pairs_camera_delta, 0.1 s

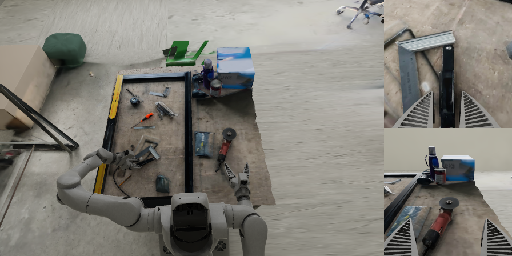R 263 216 1268, 0 -61 79, 100 -1 -2, 119. L -373 251 1478, 44 28 85, 42 78 -47, 45. Camera 1417, -2 -51 -86

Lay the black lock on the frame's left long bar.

L: position x=+0 y=+1 z=+2 grip=-5
